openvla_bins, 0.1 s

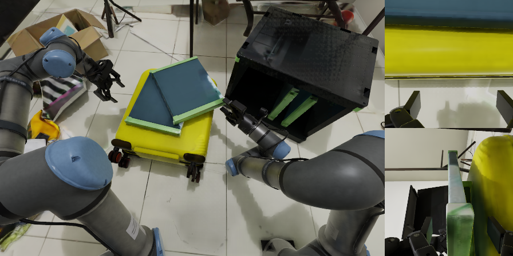R 139 -107 726, -68 -66 31, 0 43 90, 66. L -350 -162 784, 40 46 79, -19 89 -42, 88. Camera 855, 1 -43 -90

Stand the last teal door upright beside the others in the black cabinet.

124 124 130 128 128 128 193 128 128 128 128 128 128 255
